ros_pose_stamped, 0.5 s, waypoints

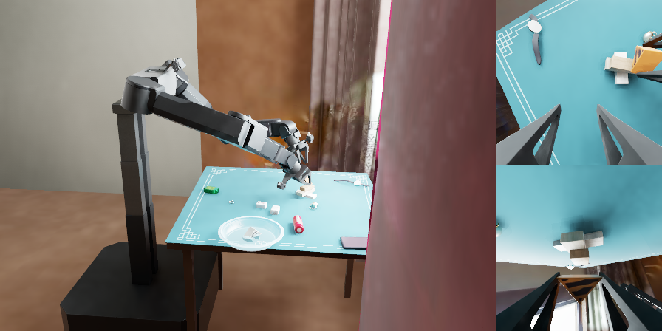R 609 26 75, 48 45 -75, -66 75 3, 59. L 602 182 100, 43 -26 -87, -53 -85 0, 55. Camera 548 -1832 816, -9 94 -34, 100 10 0
right_pose: {position: {x: 0.6093, y: 0.0260, z: 0.0752}, orientation: {x: -0.326, y: 0.877, z: 0.137, w: 0.325}}
right_gripper: {position: 0.0588}
left_pose: {position: {x: 0.6021, y: 0.1818, z: 0.1002}, orientation: {x: 0.928, y: -0.268, z: 0.249, w: 0.070}}
left_gripper: {position: 0.0553}

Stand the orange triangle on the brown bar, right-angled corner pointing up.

right_pose: {position: {x: 0.6157, y: 0.0278, z: 0.0629}, orientation: {x: -0.340, y: 0.870, z: 0.131, w: 0.332}}
right_gripper: {position: 0.0483}
left_pose: {position: {x: 0.6022, y: 0.1818, z: 0.1002}, orientation: {x: 0.928, y: -0.268, z: 0.249, w: 0.070}}
left_gripper: {position: 0.0562}
